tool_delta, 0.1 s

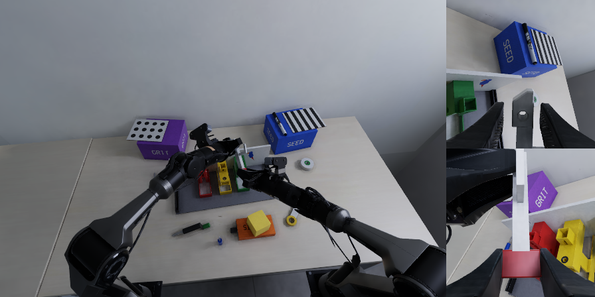R 49 624 390, -71 29 64, 65 62 44, 31. L 10 582 467, 56 49 67, 72 -69 -9, 33. Camera 874, -2 79 62, 100 3 0

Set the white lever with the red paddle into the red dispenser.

R500500500500500500474 L502501482500500501501
